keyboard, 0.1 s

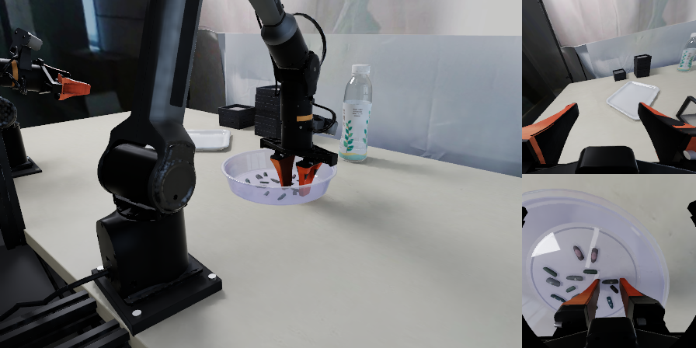R 68 275 657, 1 100 1, 75 0 -67, 37. L -444 112 895, 63 21 74, 72 17 -67, 100. Camera 289, 0 36 93, 100 0 0

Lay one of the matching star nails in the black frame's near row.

R> x15
